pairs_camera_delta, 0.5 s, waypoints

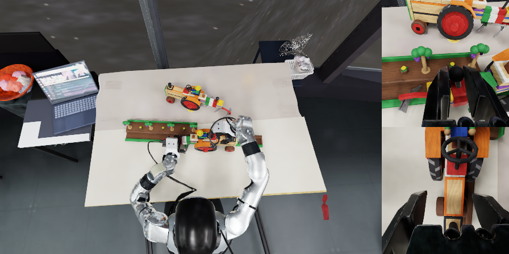R 144 45 906, -36 34 87, 3 -92 38, 54. L -65 49 945, 18 -71 68, 98 14 -11, 17. Camera 1031, -2 -37 -93

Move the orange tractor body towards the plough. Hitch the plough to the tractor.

R: position x=-4 y=+6 z=-38 rotation rx=+0.3 ry=-23.1 rz=+9.1 grip=+1 | L: position x=+0 y=+0 z=+0 grip=-15
